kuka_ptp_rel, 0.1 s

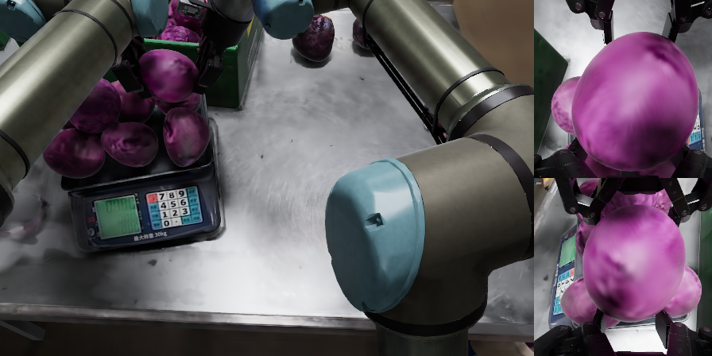R joints 111 -57 60 -99 -62 105, 606 203 289, -8 47 -88, 99 14 -1, 54. L joints 82 -78 86 -102 -101 -108, 598 306 287, 4 -19 -98, -98 -18 0, 81. Camera -6 15 859, 55 6 -83, 6 -100 -3

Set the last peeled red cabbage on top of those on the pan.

R: PTP_REL {A1 0.47, A2 0.27, A3 -0.55, A4 0.02, A5 -0.05, A6 0.53}
L: PTP_REL {A1 0.54, A2 -0.15, A3 0.02, A4 0.23, A5 -0.04, A6 0.55}
L: GRIP(80.2)
